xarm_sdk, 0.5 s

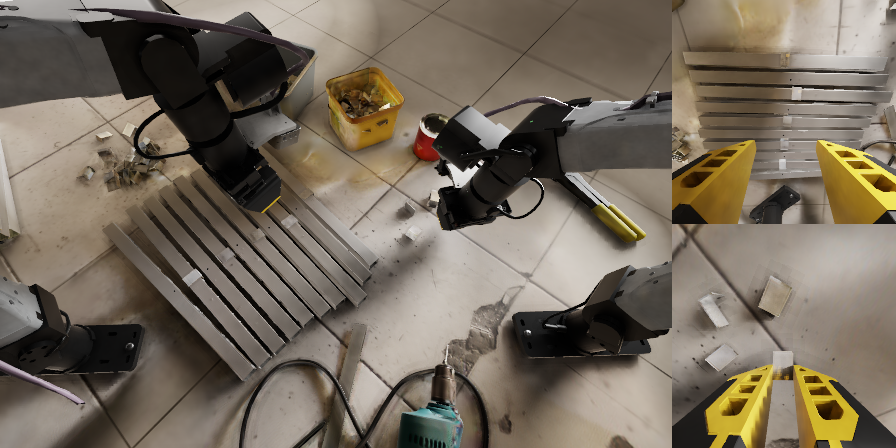R 202 -233 33, 15 2 -99, 19 -98 1, 18. L 202 117 153, 11 -11 -99, -73 -68 0, 61. Camera -86 0 547, 49 -2 -87, -3 -100 1
right.set_servo_cartesian([201.9, -232.9, 33.3, 179.4, -8.8, 10.8])
right.set_gripper_position(161)
left.set_servo_cartesian([202.3, 117.0, 152.7, -179.9, -8.8, -47.1])
left.set_gripper_position(548)

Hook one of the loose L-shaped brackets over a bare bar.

right.set_servo_cartesian([211.4, -224.1, 57.4, 181.5, -11.5, 10.4])
right.set_gripper_position(0)
left.set_servo_cartesian([202.3, 117.1, 152.9, -179.8, -8.8, -47.1])
left.set_gripper_position(538)
